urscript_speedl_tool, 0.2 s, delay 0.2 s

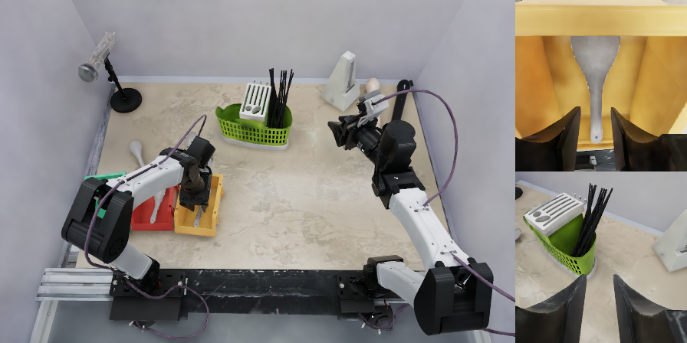R 209 697 518, -50 11 86, 87 1 50, 30. L -173 926 373, 4 99 12, 100 -3 -9, 30. Camera 975, 0 88 47, 100 0 0

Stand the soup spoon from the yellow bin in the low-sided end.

speedl(in_tool([0.002, 0.003, 0.002, -0.01, 0.02, -0.03]), a=5) # right
rq_move(164) # right
speedl(in_tool([-0.020, 0.002, 0.035, 0.05, -0.17, 0.11]), a=5) # left
rq_move(167) # left
